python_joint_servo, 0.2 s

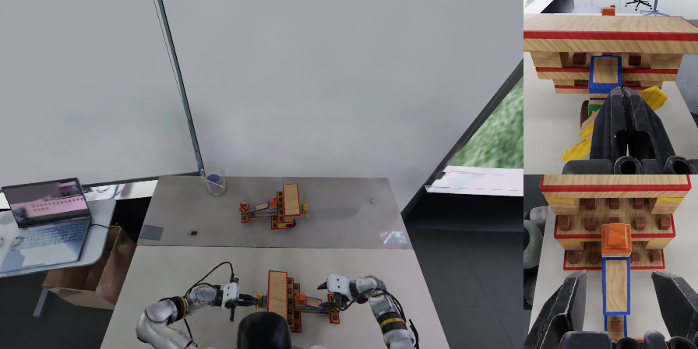R joints -95 -114 104 -12 65 -12 74, 198 -184 178, 7 75 -66, 100 -9 0, 45. L joints -89 74 -125 -16 -72 -41 -36, 200 24 147, -6 -97 -22, -100 6 2, 0. Camera -67 -1 1086, 65 -1 -76, -3 -100 -2
right.servo_j([-1.651, -1.990, 1.816, -0.205, 1.133, -0.204, 1.287])
right.gripper.move(0.045)
left.servo_j([-1.555, 1.296, -2.181, -0.273, -1.259, -0.718, -0.632])
left.gripper.move(0.000)

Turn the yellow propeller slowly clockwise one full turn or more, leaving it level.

right.gripper.move(0.046)
left.servo_j([-1.513, 1.305, -2.192, -0.298, -1.178, -0.766, -0.582])
